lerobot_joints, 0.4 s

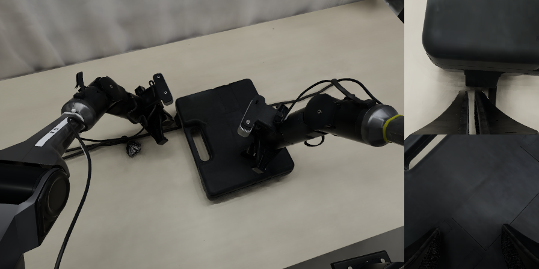R joints 12 100 -49 37 27 -68, 331 -147 74, 29 36 -89, 79 -61 1, 54. L joints -18 139 -102 -41 46 87, 464 31 24, 13 -53 -84, -98 -21 -2, 6. Camera 80 27 656, 45 -10 -89, -22 -98 0
{"right_j1.pos": 11.8, "right_j2.pos": 100.1, "right_j3.pos": -49.1, "right_j4.pos": 37.1, "right_j5.pos": 27.1, "right_j6.pos": -67.9, "right_grip.pos": 54, "left_j1.pos": -18.5, "left_j2.pos": 139.4, "left_j3.pos": -101.7, "left_j4.pos": -41.4, "left_j5.pos": 46.2, "left_j6.pos": 86.7, "left_grip.pos": 6}

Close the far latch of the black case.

{"right_j1.pos": 12.8, "right_j2.pos": 102.1, "right_j3.pos": -47.4, "right_j4.pos": 37.2, "right_j5.pos": 28.4, "right_j6.pos": -68.0, "right_grip.pos": 55, "left_j1.pos": -21.0, "left_j2.pos": 141.3, "left_j3.pos": -104.3, "left_j4.pos": -41.5, "left_j5.pos": 46.9, "left_j6.pos": 84.7, "left_grip.pos": 5}
